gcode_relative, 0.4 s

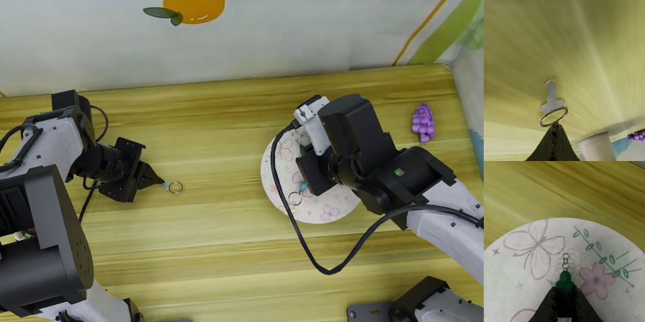R 271 -81 127, 51 28 -82, 47 -88 0, 12. L 279 183 31, 0 -58 -81, 87 -40 29, 0. Camera -10 52 834, 36 -3 -93, -8 -100 0

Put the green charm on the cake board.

T1 G91 G1 X0.5 Y-0.1 Z0.3 A0.1 B0.1 C0.0 S0.0
T2 G91 G1 X-0.5 Y-0.3 Z-1.0 A-0.3 B0.0 C0.0 S0.0
